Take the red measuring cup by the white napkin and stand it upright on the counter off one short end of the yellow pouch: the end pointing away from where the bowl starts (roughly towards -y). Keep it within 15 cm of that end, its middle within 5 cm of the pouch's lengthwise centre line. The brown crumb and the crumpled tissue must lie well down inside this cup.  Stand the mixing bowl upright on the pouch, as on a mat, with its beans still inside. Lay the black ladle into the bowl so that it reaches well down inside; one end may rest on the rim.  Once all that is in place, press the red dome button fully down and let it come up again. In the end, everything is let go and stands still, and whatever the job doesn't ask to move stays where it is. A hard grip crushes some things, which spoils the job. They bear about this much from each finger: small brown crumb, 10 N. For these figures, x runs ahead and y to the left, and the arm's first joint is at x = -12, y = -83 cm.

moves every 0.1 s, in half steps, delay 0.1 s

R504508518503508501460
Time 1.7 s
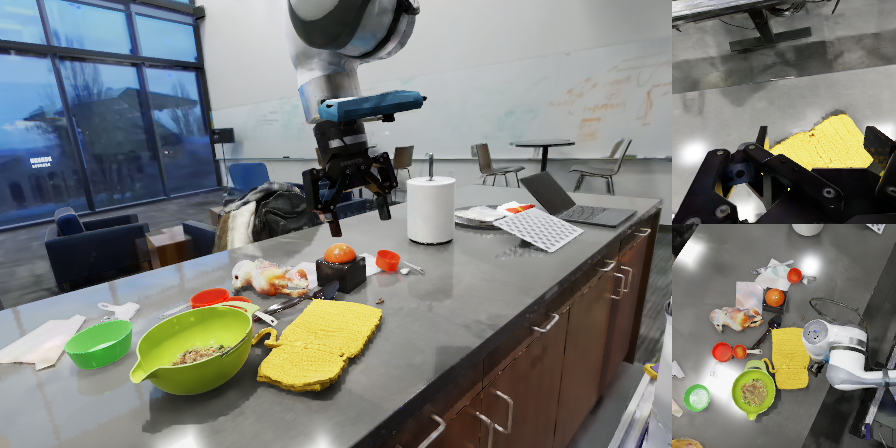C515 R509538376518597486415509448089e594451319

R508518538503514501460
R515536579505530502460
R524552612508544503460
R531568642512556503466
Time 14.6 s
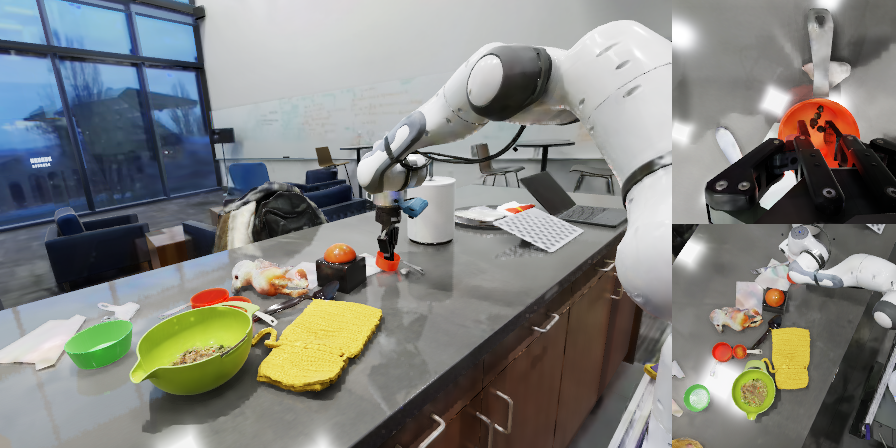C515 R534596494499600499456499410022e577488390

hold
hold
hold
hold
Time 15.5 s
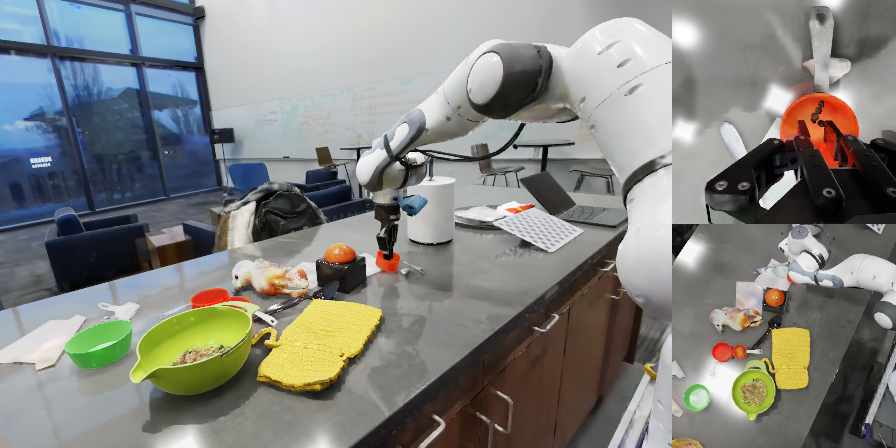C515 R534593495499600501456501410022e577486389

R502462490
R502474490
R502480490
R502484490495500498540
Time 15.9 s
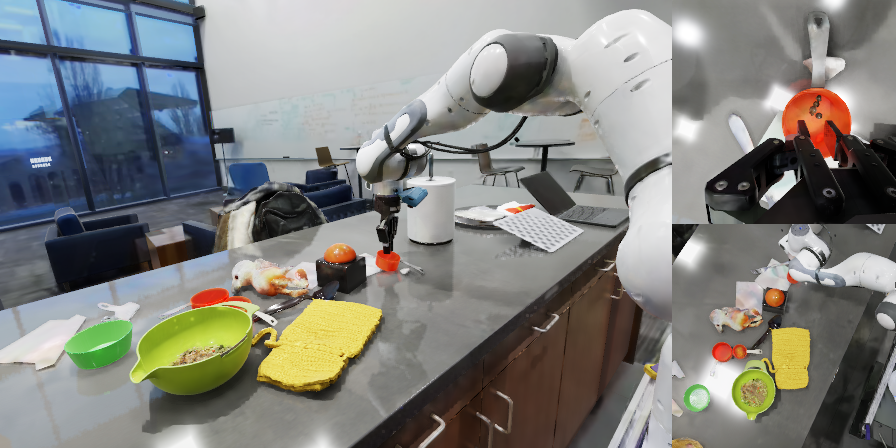C515 R534588495500600502456502410022e577484388

R500486491495500498540
R500486491496500500540
R501488493496500500540
R501488493496500500540
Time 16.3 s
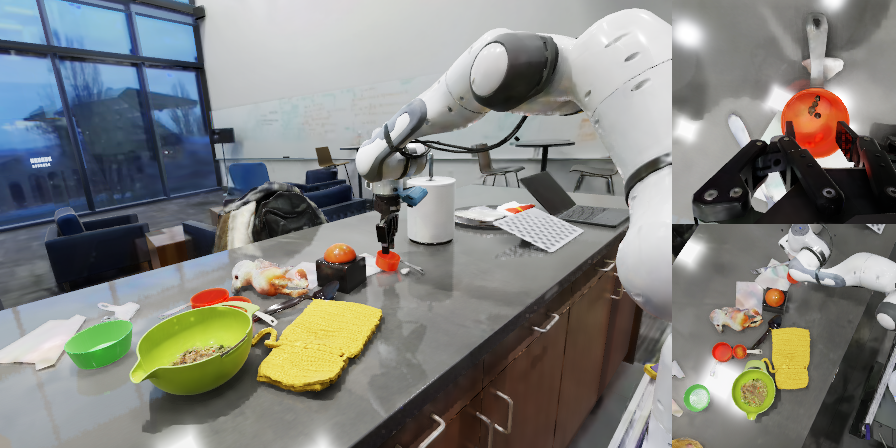C515 R534587495500600502456501410049e577484388

R501488493496500500535
R499490494496500500525
R498492496496500500516
R497496497498500501507
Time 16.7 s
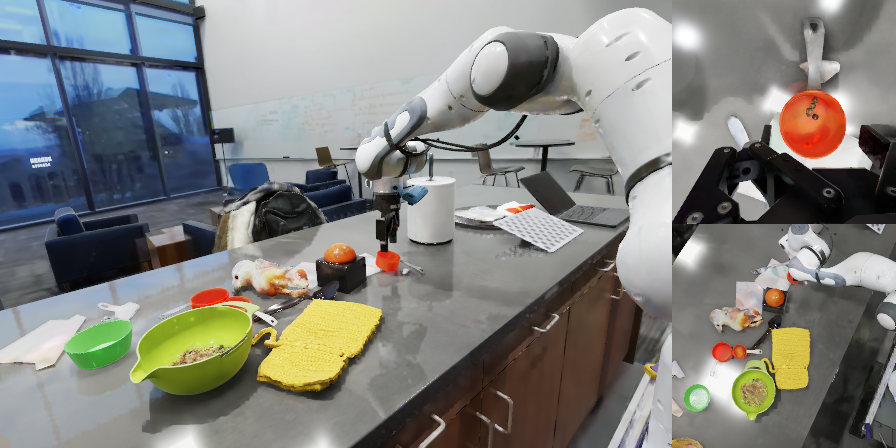C515 R534586494501600500456500410085e577484388

hold
R496504500
R496504500
R497504499
R497504499
R497504499
R497504499
R498504501
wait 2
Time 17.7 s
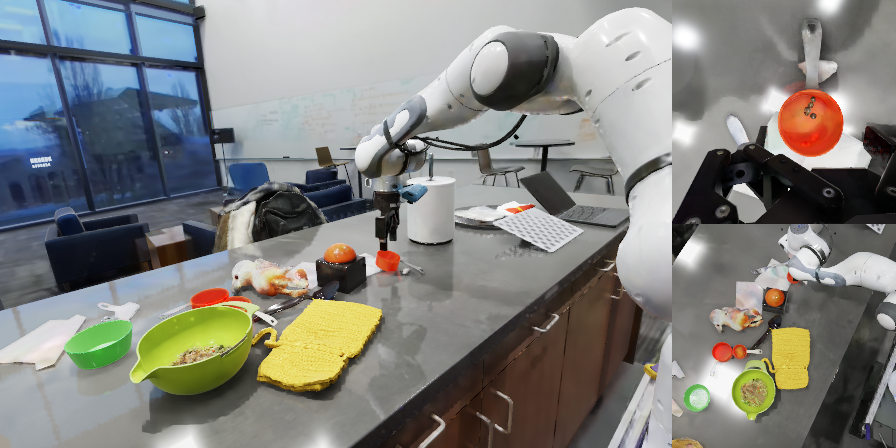C515 R534586494501600500456500410088e577484388

hold
hold
hold
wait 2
R490502491502510499460
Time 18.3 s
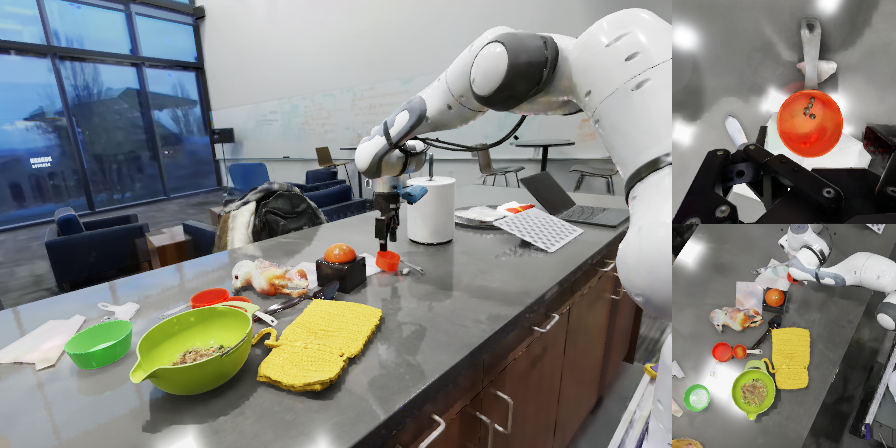C515 R534586494500600499456500410088e577484388

R480506480505520498460
R470510467507530497460
R464514455508536494460
R477516458507528492461
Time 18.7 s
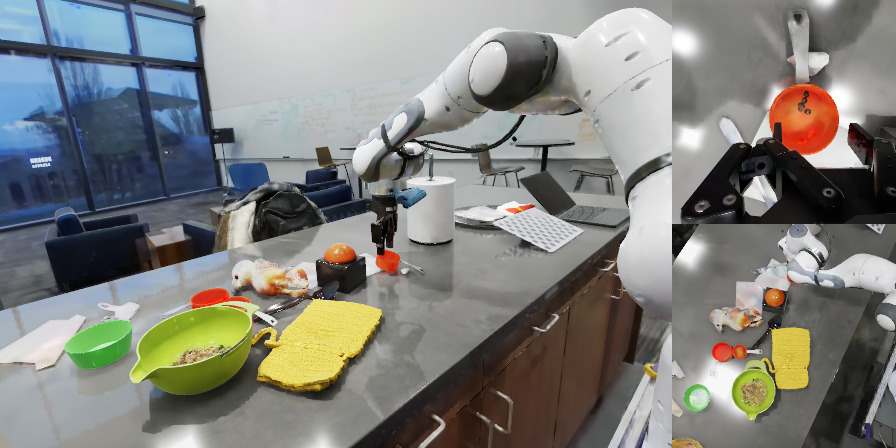C515 R530588492500600501447500415060e576484387

R492516468507520492471
R510518483506512493481
R520518491505506491491
R522516495503504492500
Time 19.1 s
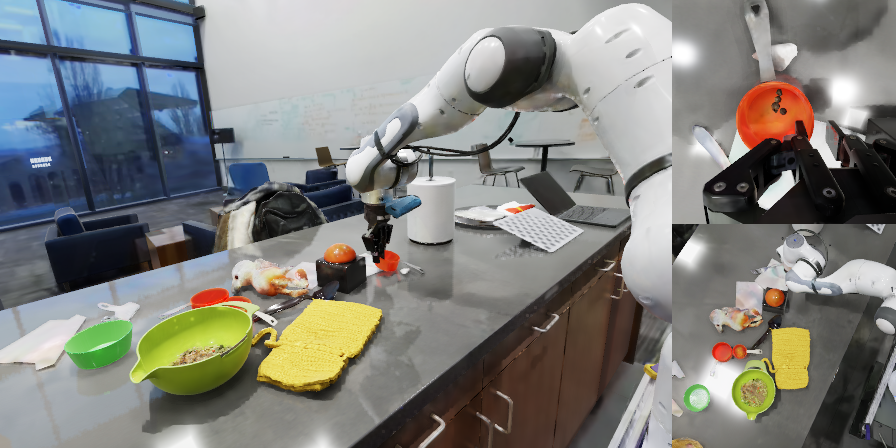C515 R526592488500600502439502421026e574483386

R517514499504502494500
R512508501504500494500
R510504502504500494500
R508502503504500494500
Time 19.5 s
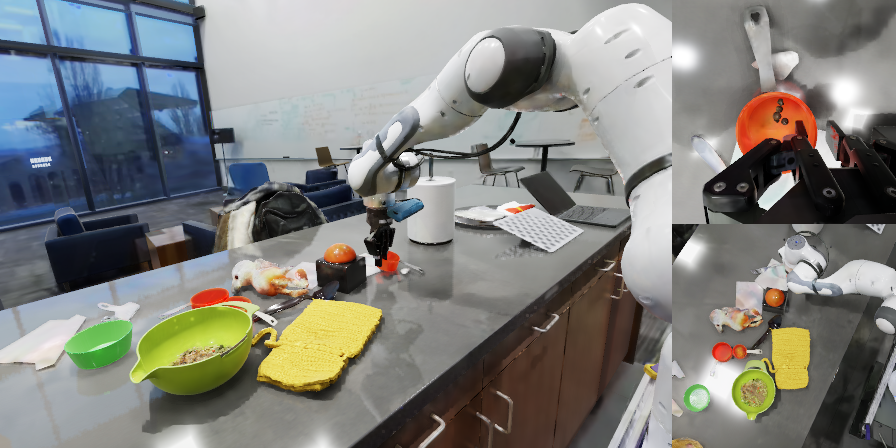C515 R527594487500600502438502421026e574483386

R508500503504500494500
R508500503504500494474
R508500503504500494474
R507500501504500494478
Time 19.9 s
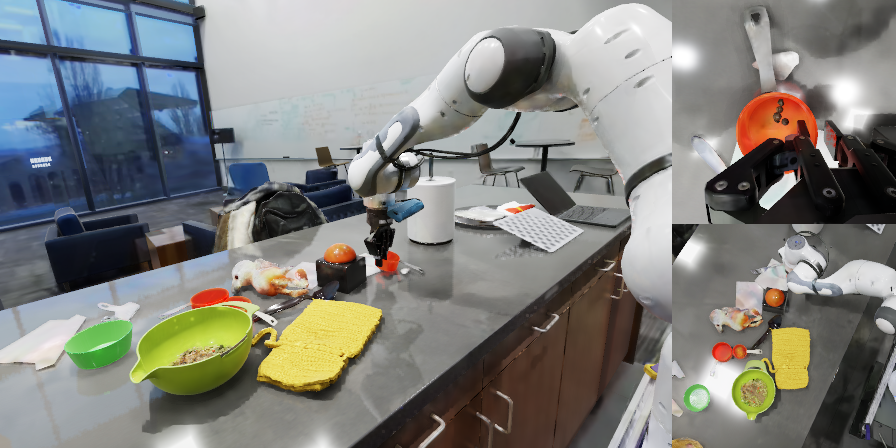C515 R528595487501600502438502421018e574483386

R504500500502500495488
R504500498501500497495
R504500498501500497495
R504498498500500500495
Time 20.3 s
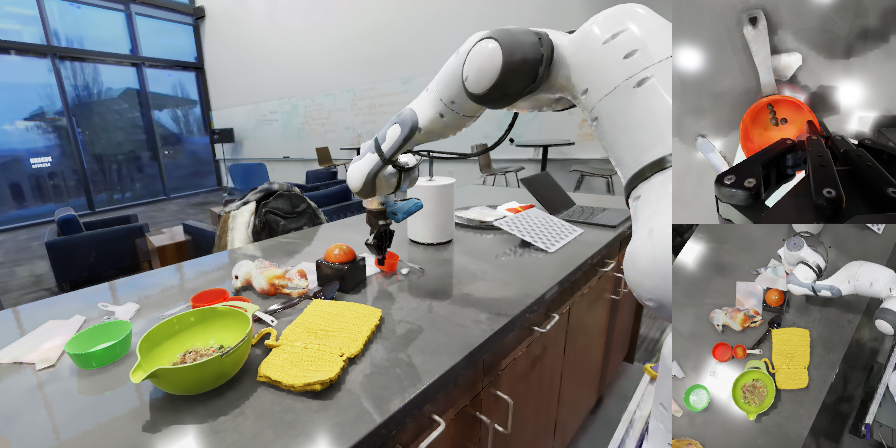C515 R528595488503600503438505421005e573483385

R504498498
R504498498
R503498497
hold
R501482497
R501466497
R502442495500498500495
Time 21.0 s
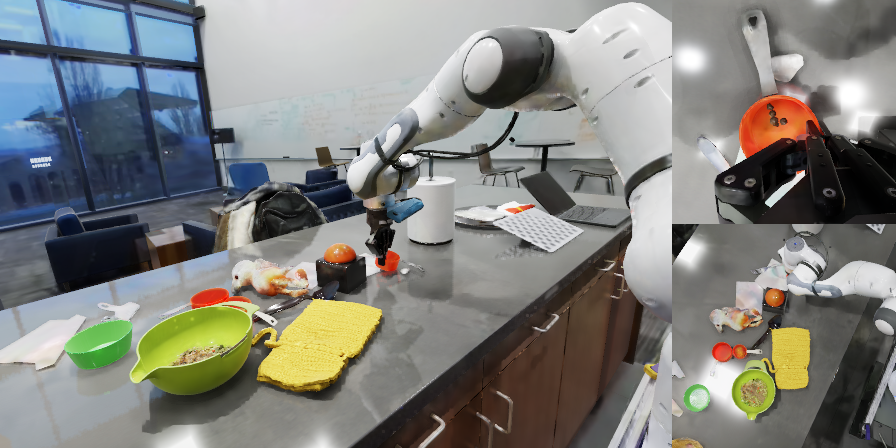C515 R528594488503600504438505422005e573482385

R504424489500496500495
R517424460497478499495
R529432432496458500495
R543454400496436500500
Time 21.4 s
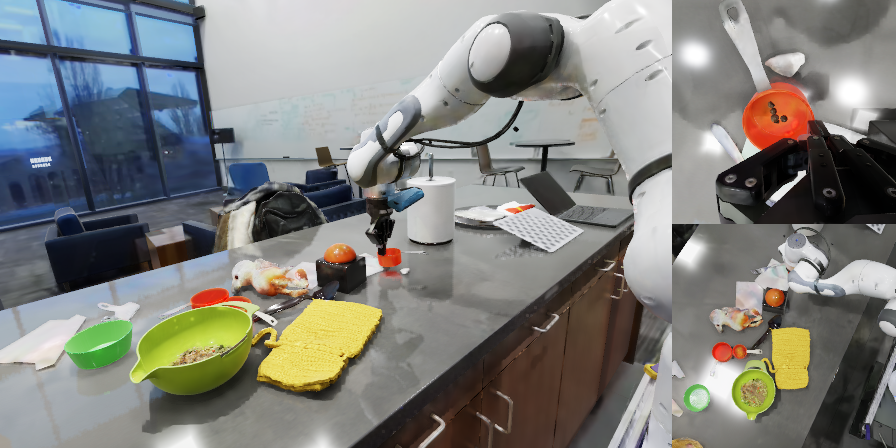C515 R529586487503600506442507419002e575478381

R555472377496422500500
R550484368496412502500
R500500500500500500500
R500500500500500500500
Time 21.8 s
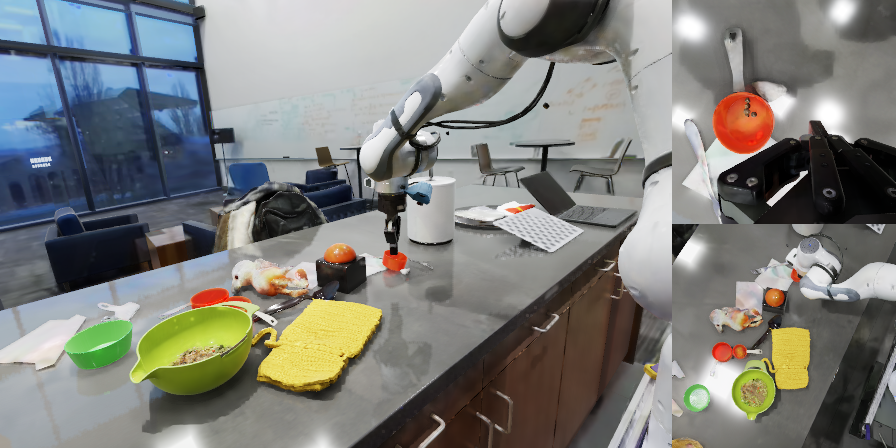C515 R536582473503600504471505404000e580468372

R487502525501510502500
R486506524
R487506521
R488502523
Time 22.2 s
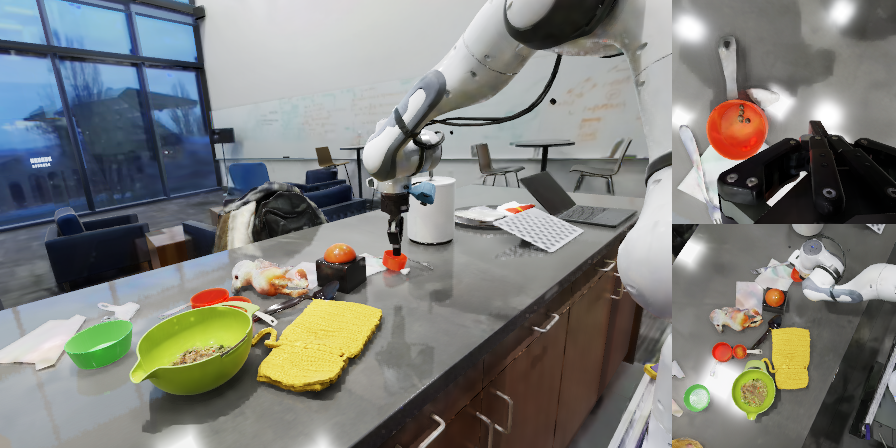C515 R537582472503600504469505405000e580467371

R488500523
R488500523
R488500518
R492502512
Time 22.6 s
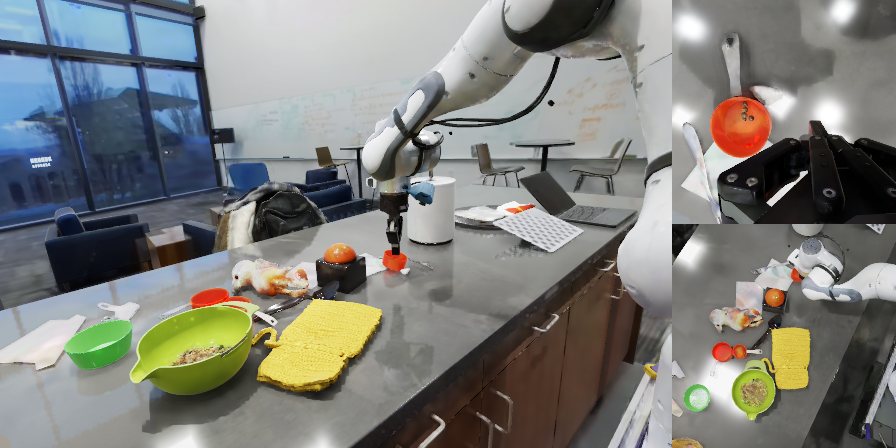C515 R536582474502600505469505405000e580467372

R494502505
hold
R498498495
R501496493
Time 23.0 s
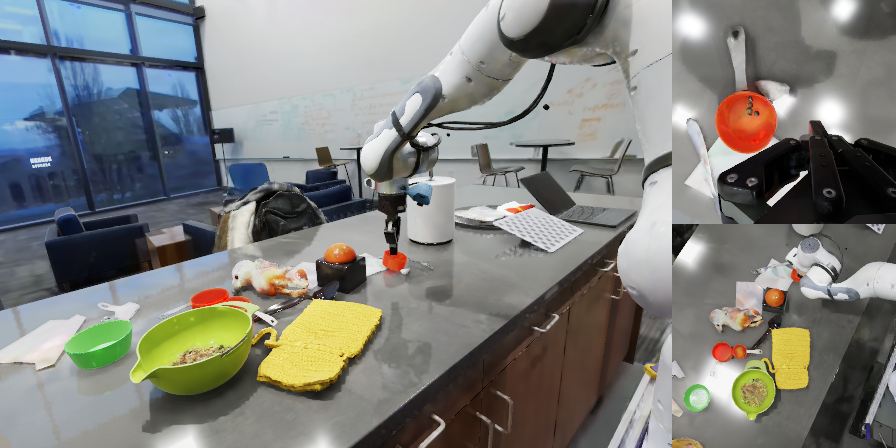C515 R535583476502600505469505405000e580469373

R501496493
R504496494
R505498496
R503496497
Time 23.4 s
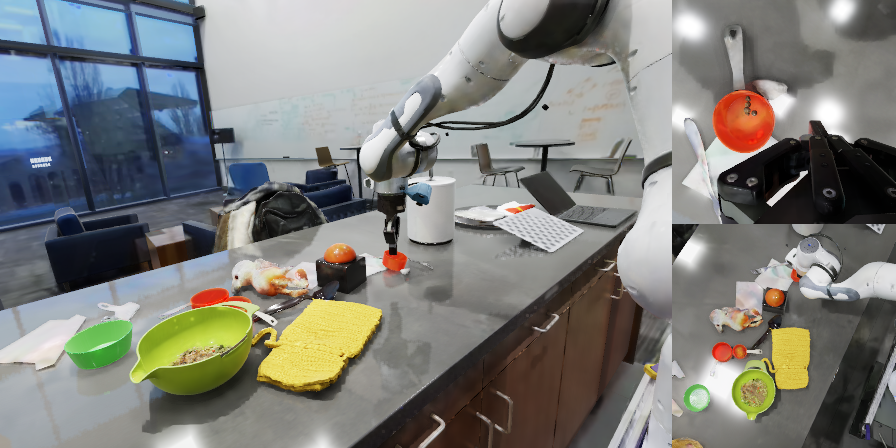C515 R535583475502600504469505405000e580469373

R506498517500492500540
R507498536500484500540
R509500564500472500540
R508508586499462503540
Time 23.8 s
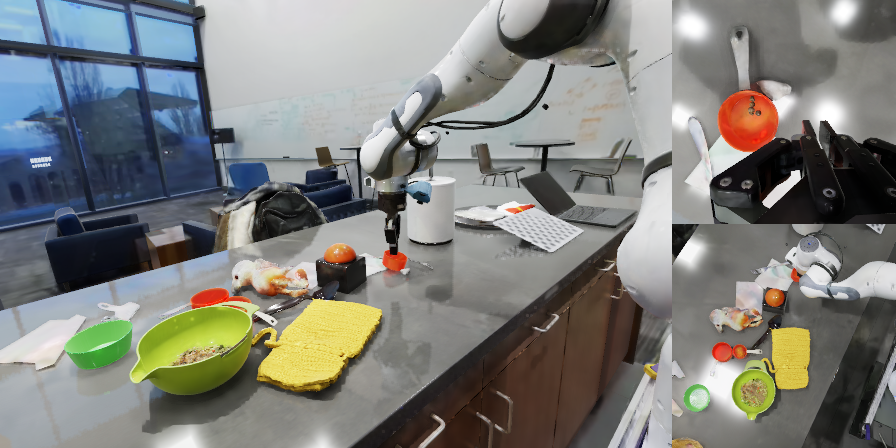C515 R536582477503600505472505404018e580470374

R506520596499458503540
R503530599499456503540
R498540589499460503540
R494544575499464503538
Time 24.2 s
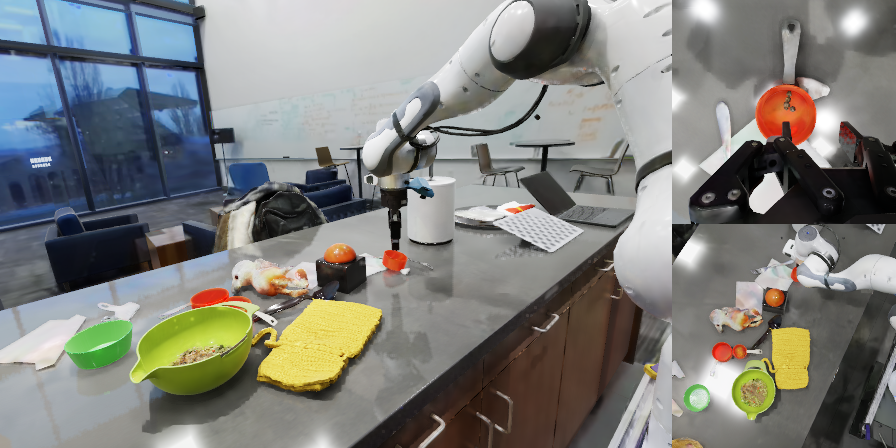C515 R538582489502600506489506401055e581475381

R491534552499476503528
R489524534499484503519
R489512520499490503510
R490506511499492503500
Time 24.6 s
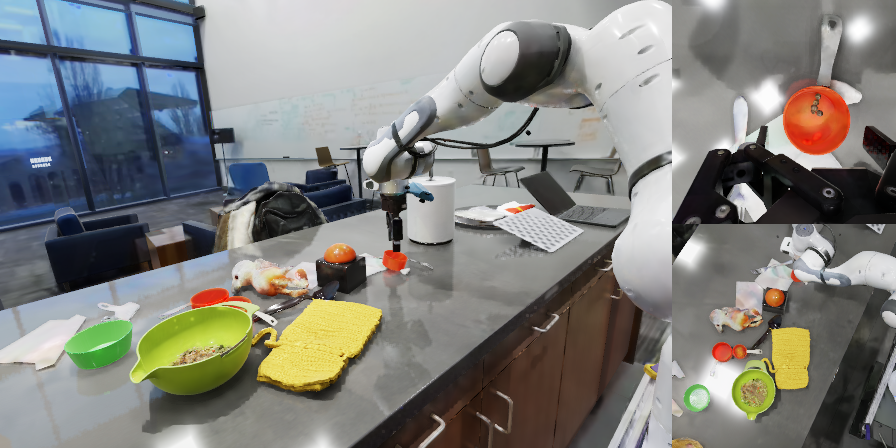C515 R538587495501600505499505400088e580482387

R493504508499492503500
R494506507499492503500
R495508504
R497508503
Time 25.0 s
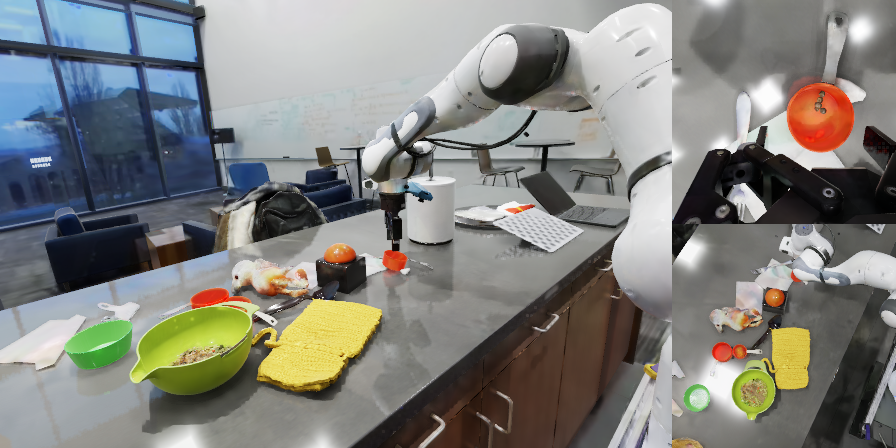C515 R538586496500600505501505400088e580483387

R496504502
hold
R497498499
R497498497
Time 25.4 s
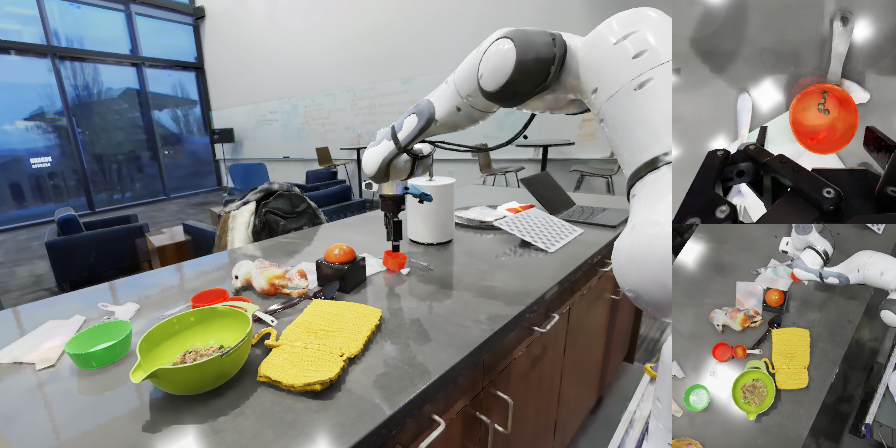C515 R538587497500600505503505400088e580483388

hold
hold
hold
hold
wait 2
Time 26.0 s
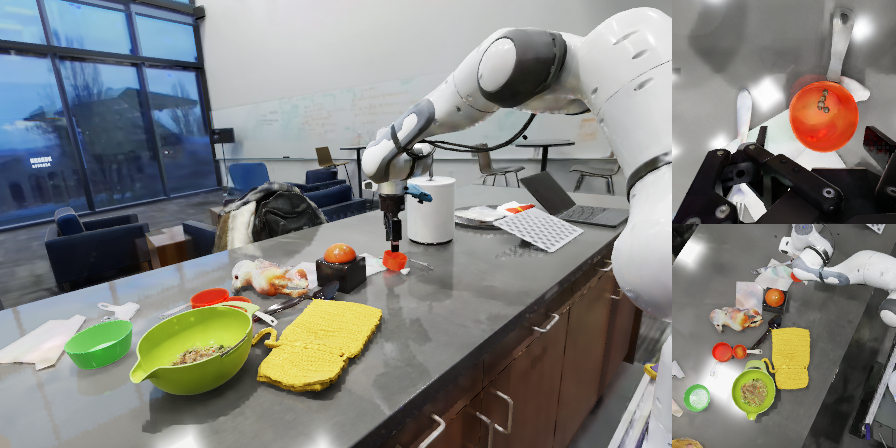C515 R537587497499600505503505400088e580484388

hold
R507508490
R511516480499498498500
R512528477
R513534479
R510538487
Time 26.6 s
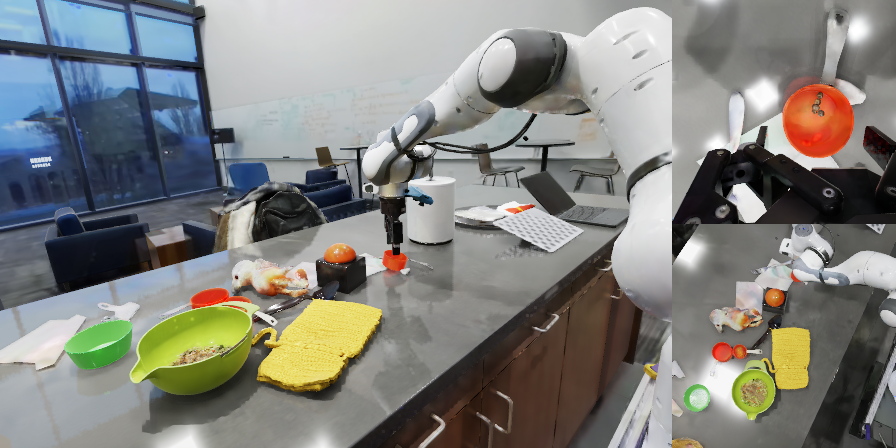C515 R538590495500600503503503400088e580484388

R508540494
R506536499
R506534504506498499500
R505524506506498499500
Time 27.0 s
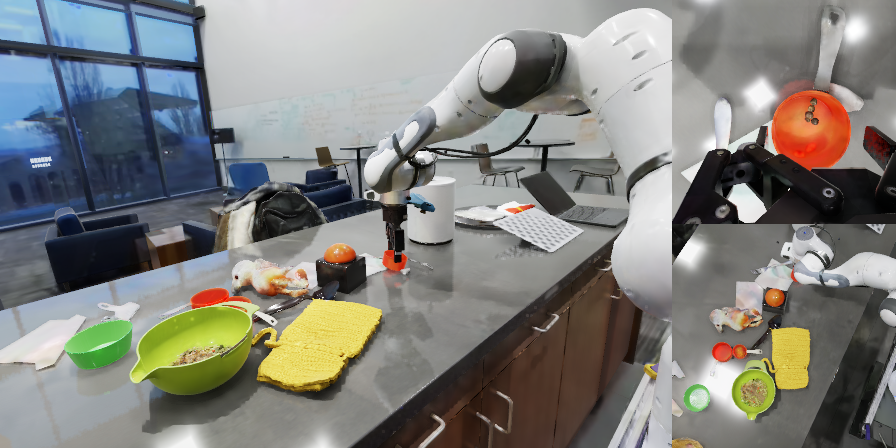C515 R538595493500600502503502400088e581484389

R505516506506498499500
R506510508
R506506508
R506506508505498498460
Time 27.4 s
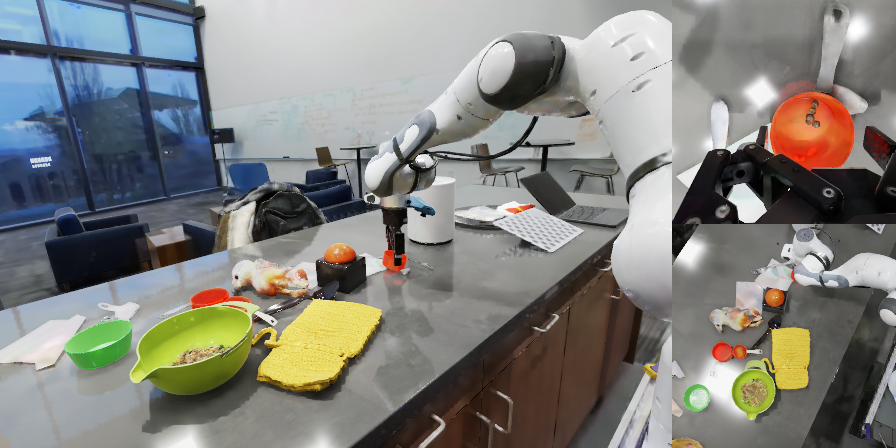C515 R538596493499600503504503400088e581484389

R505506506505498498460
R507506506504500498460
R506506504504500498460
R507504501501500497460
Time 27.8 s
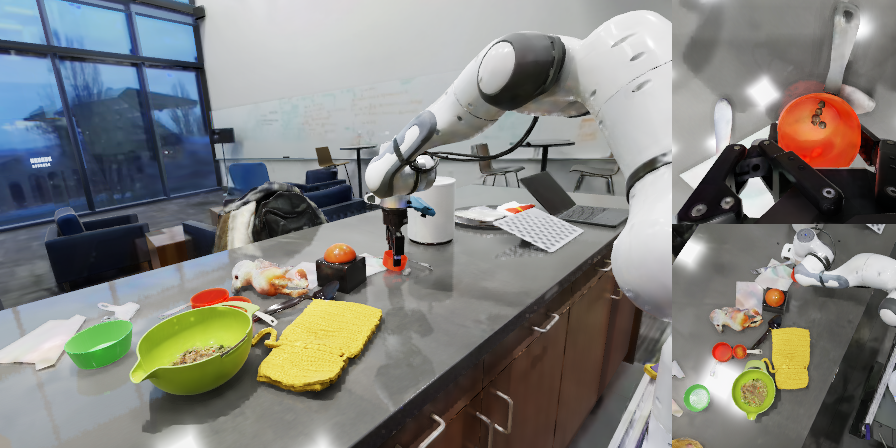C515 R538597494499600504504504400071e581484389

R505504498501500497460
R505504498501500497460
R503504497
R503504497
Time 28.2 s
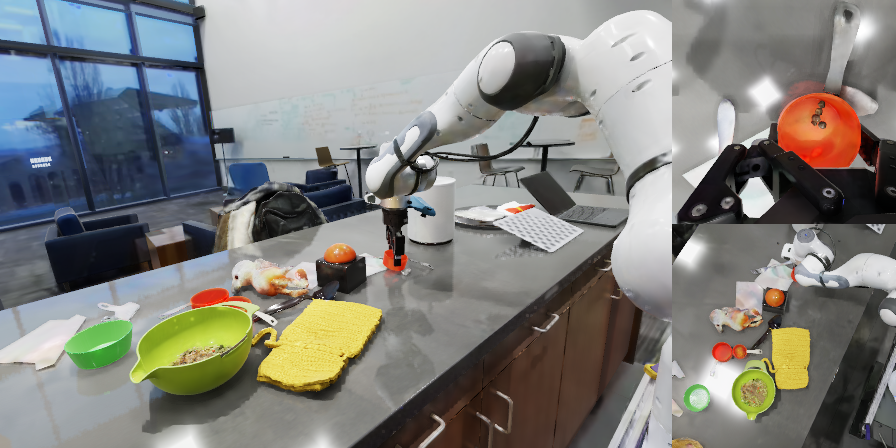C515 R538597494499600505504505400071e581484389

R502504495
R502504495
R502486495
R502470495
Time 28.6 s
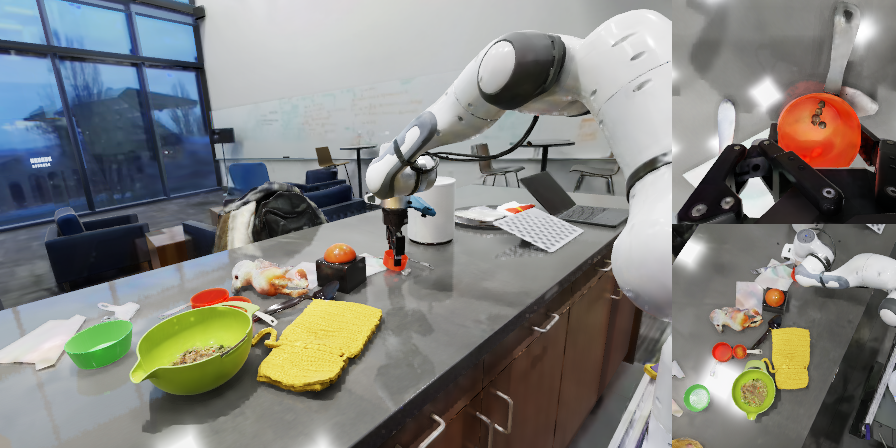C515 R539597494499600506505506400071e581484389

R501442493497500499490
R500416491498498501490
R501406462498480501490
R502404436498464501490
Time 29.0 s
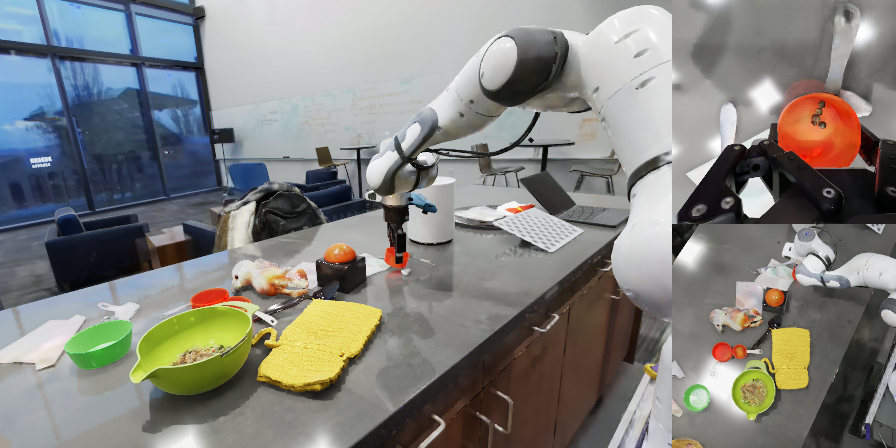C515 R540593494500600506505506400071e581482387

R504426395496440502490
R508444365496426502490
R500460353497416503490
R493468352500414504490
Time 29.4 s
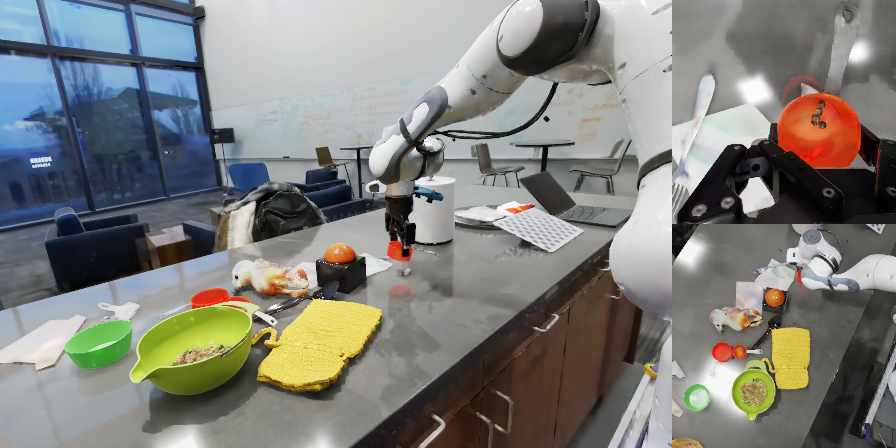C515 R541586482500600504533504406071e584473379

R476472362500414504490
R459474374501416506490
R436478391501418506490
R420480404501418506490
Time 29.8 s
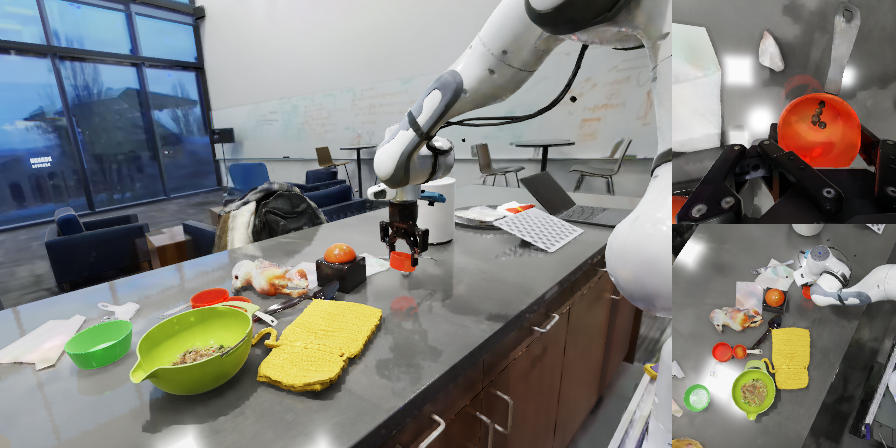C515 R538586462499600503569502428071e586464368

R404484418501420506490
R395488427501420508490
R399492445501436508490
R408496460501450506490
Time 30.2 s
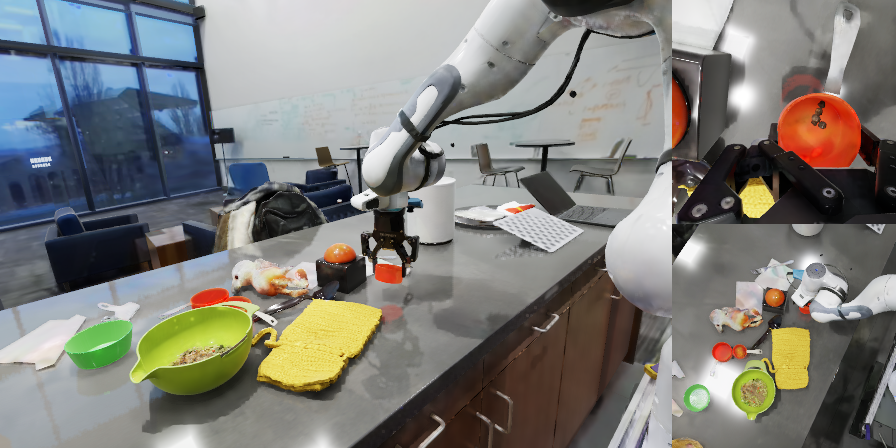C515 R526588449498600501592503460071e584461363

R424500477502468505490
R433506493502478505490
R451502504502486505490
R463496510500492504490
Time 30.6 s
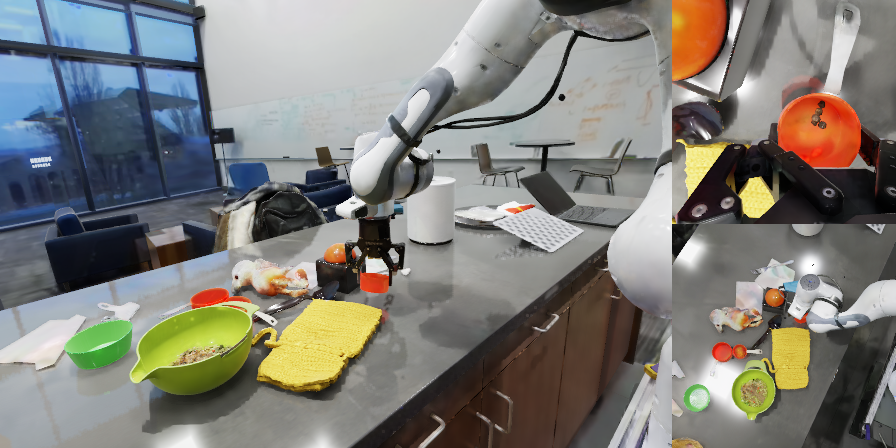C515 R517590443497600501597503475071e582462363

R472488515500494504490
R472482517502496504490
R473478519502496505490
R473478519502496505490
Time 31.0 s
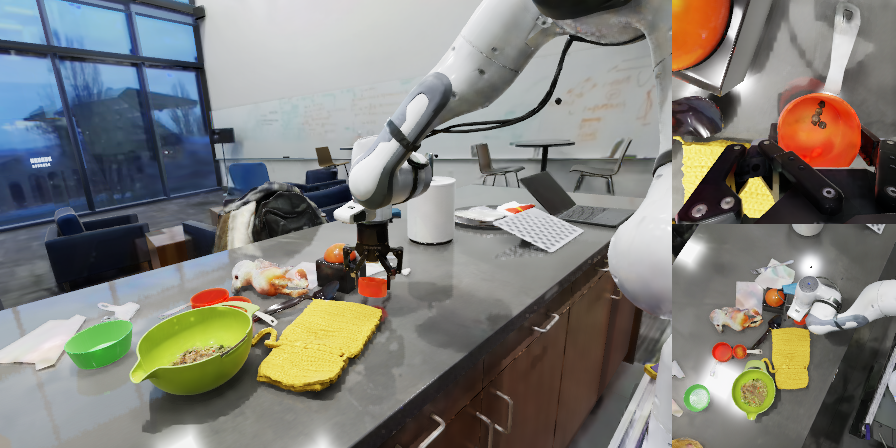C515 R517592442497600501597503477071e581463364

R476482515
R483488510
R491496504
hold
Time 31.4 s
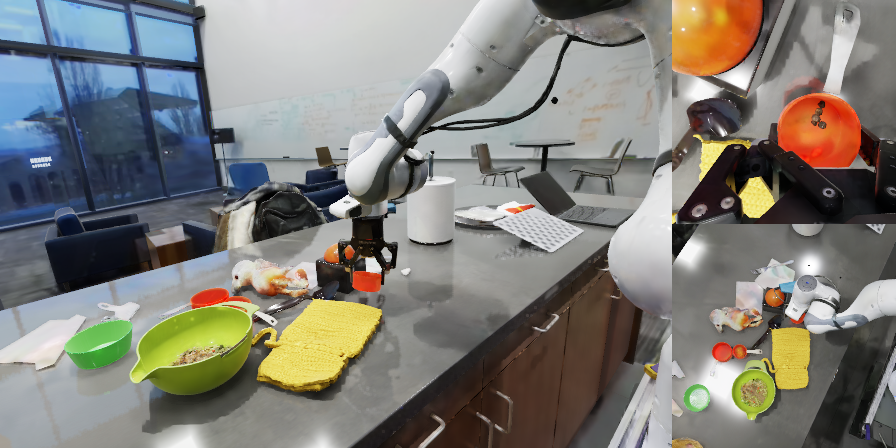C515 R513589444495600503598505479071e581463365

R503502497
R505502496
R505500496
R502498495
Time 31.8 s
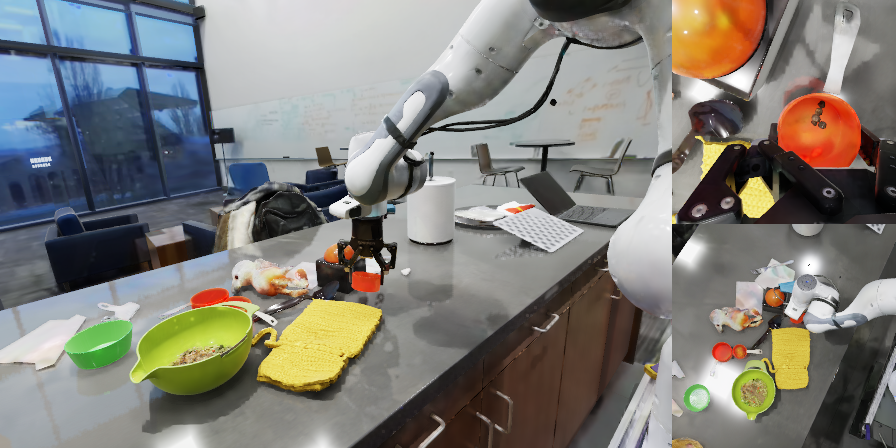C515 R513590445495600502598506479071e581463365

R500496496
R500496496
R501496497
hold
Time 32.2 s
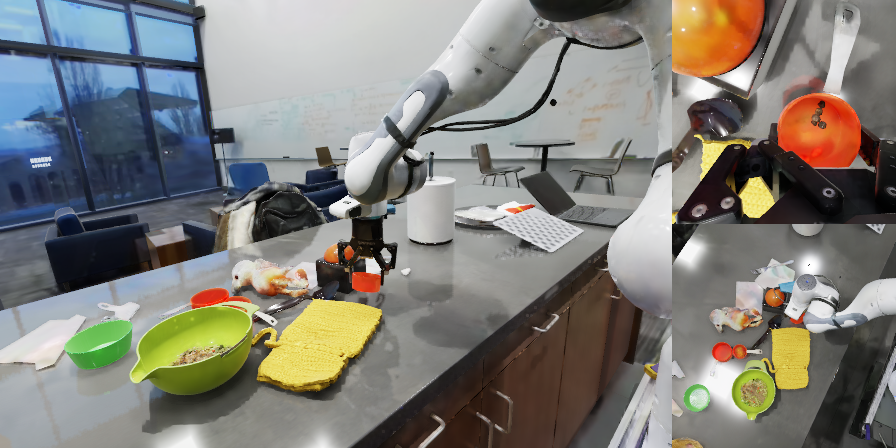C515 R513590444495600501597506478071e581463366

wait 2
R495506504
R490516507
R486526508
R484536509
R484540509
R487540510
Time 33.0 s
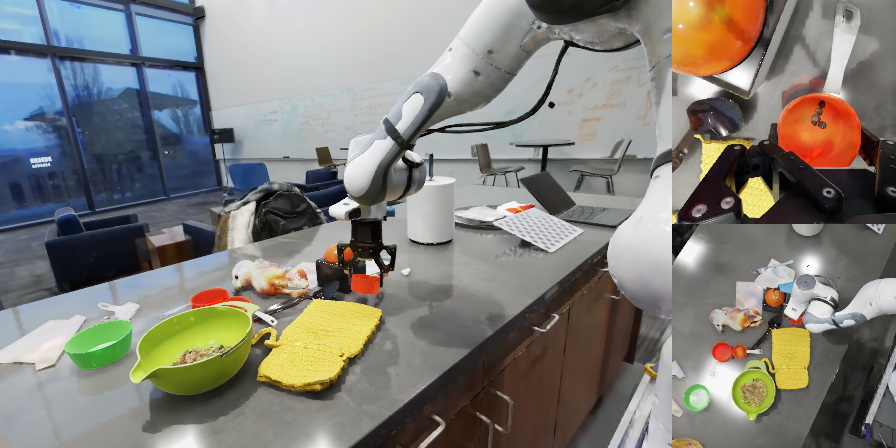C515 R512592444494600500597506478071e581464367

R489536514
R491530515
R491524515506502499490
R491518515506502499490
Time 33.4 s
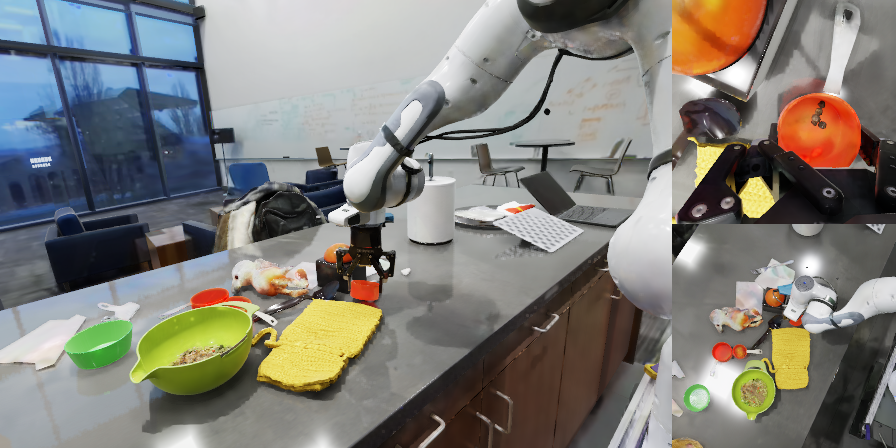C515 R512595443494600498598505479071e581465369

R491516515506502499490
R491514515505502498490
R493514514505502498490
R492512512505502498490
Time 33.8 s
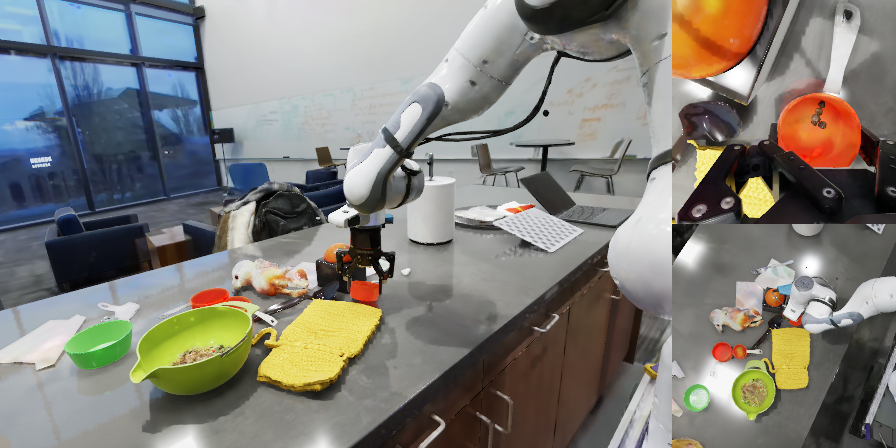C515 R512596444495600499598505479071e581466370

R494510507
R497504503
hold
hold
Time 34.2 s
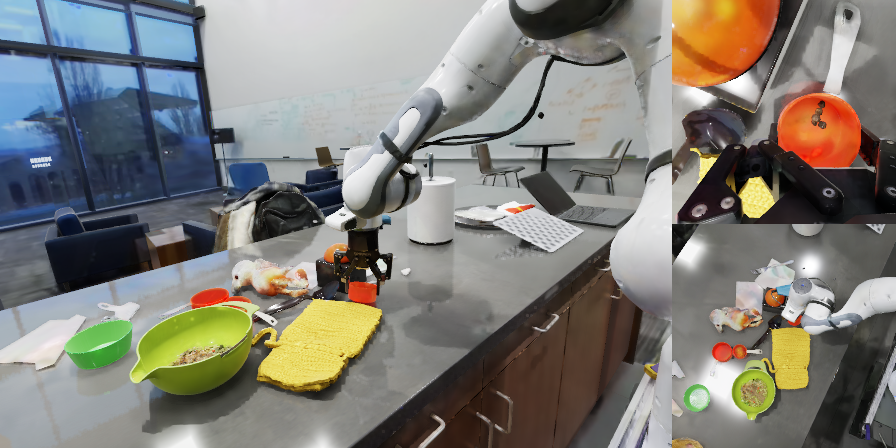C515 R511597445495600501598505479071e580467371

hold
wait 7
R502502499500500500514
R502502499500500500512
R502502499500500500512
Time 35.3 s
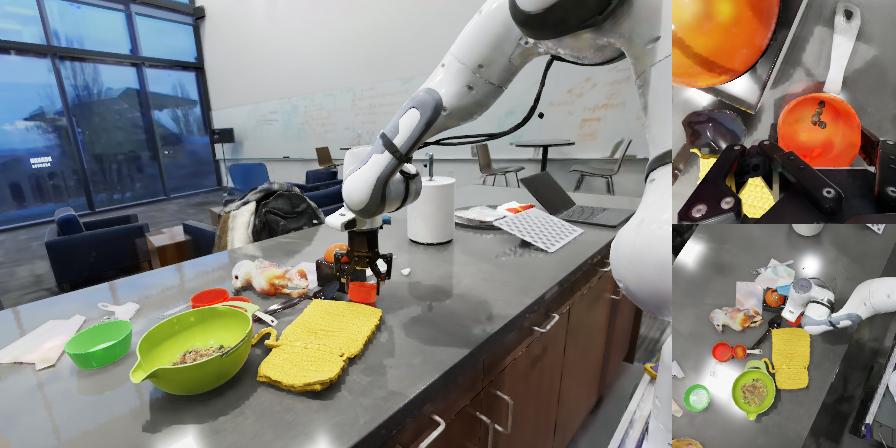C515 R511597445495600501598505479074e579467371

R502500499500500500505
hold
R500496500
R500496500
R500496500
R500496500
R502496499
R502496499
R502478499
R504460498
R505436498
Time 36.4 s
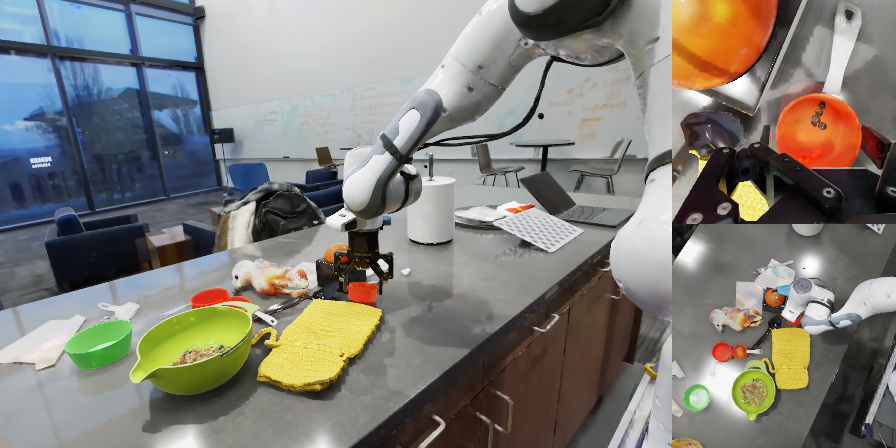C515 R511597446495600502598505478083e580467370

R508418494
R529412502496506500463
R549410511494508501463
R584436537493516499467
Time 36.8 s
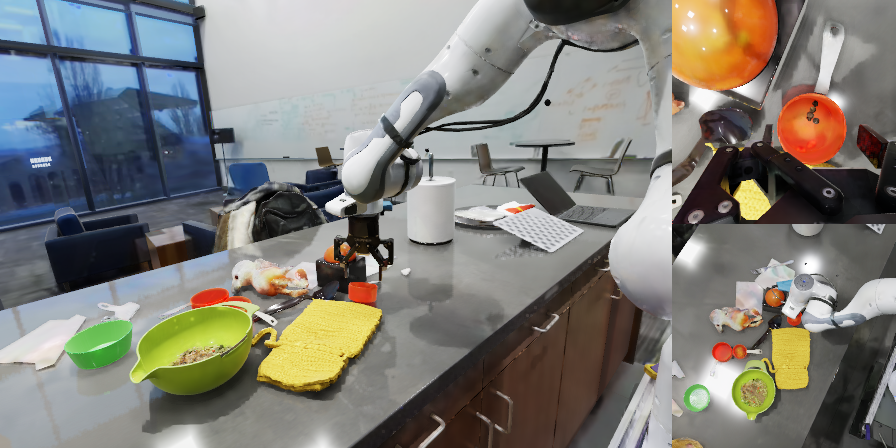C515 R512587448496600504597505476075e581463366

R610460556492520497477
R617482579490526498487
R612496594488528499500
R589504616489528500500
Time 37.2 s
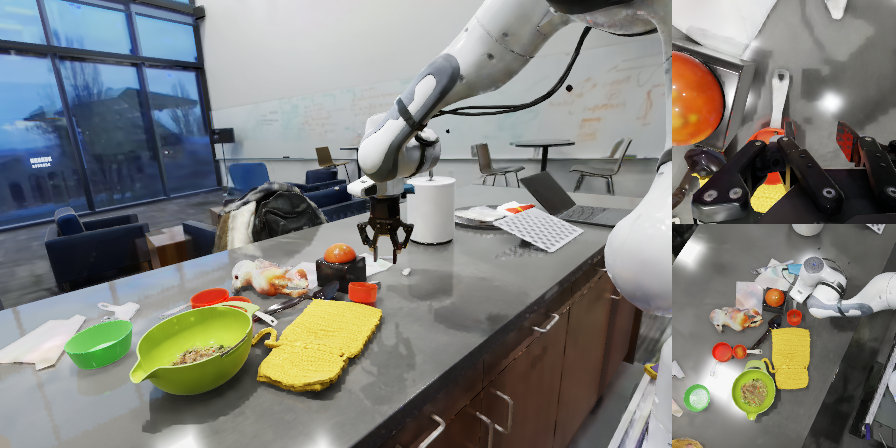C515 R529580457499600505593503465046e585462364

R567512630489528500500
R544534623489524500500
R530554611491522500500
R513568578491514500500
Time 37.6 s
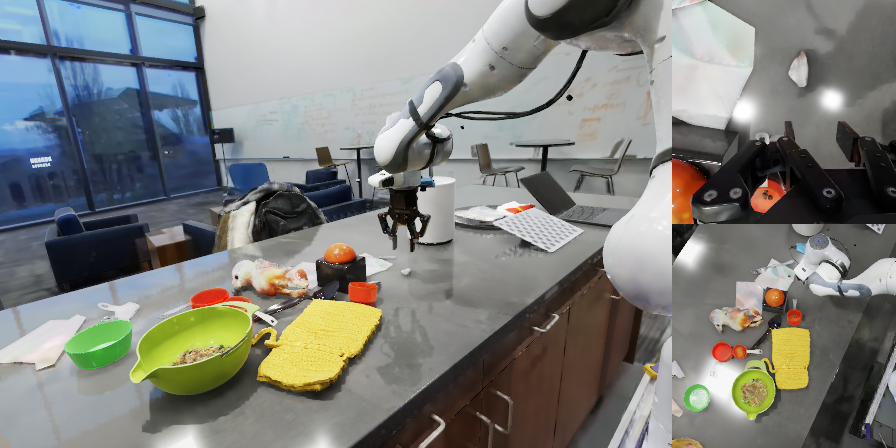C515 R542580474500600503588502452046e587466372

R502572548493508499500
R494552525493504499500
R489530514
R490510511
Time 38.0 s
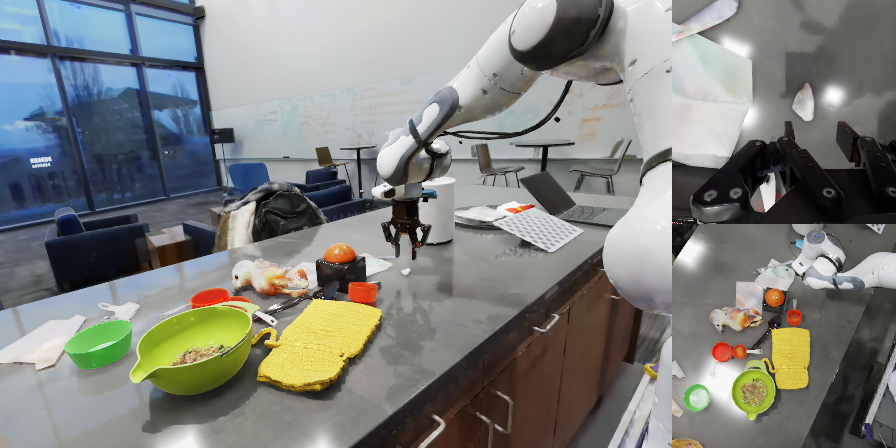C515 R544589481500600501585501448046e588473381

R493502508
R496502506
R497504503
R498506501
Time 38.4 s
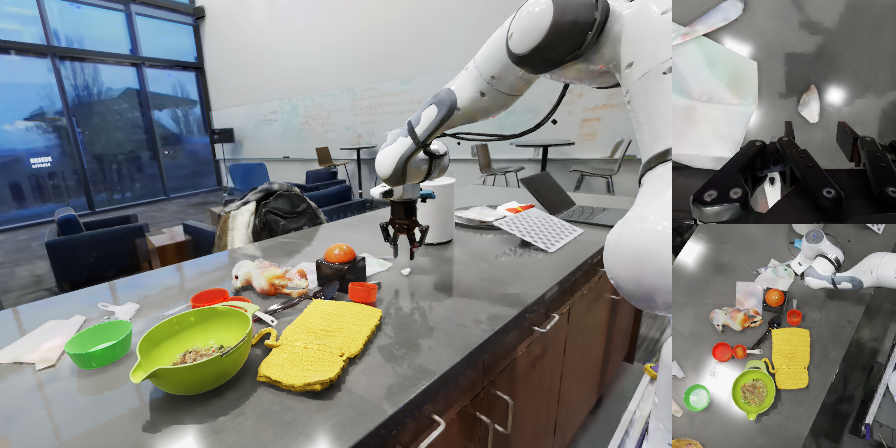C515 R543589482499600501585501448046e587474381

R498506501
R500506500
hold
hold
